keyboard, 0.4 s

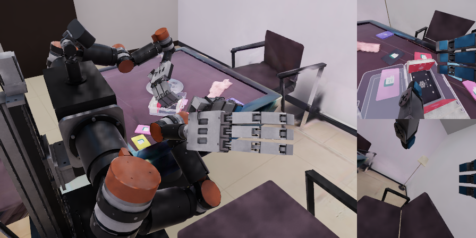R 196 418 600, 82 36 46, -48 -2 88, 140, tips -102 -34 150, -163 -199 128, -134 -218 126, -105 -236 123. L -43 697 1182, 63 78 -2, 20 -19 -96, 61, tips -101 58 140, -111 134 142, -84 150 140, -52 158 135. Camera 768, 0 57 82, 100 0 0

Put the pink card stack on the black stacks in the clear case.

L> r10 z3
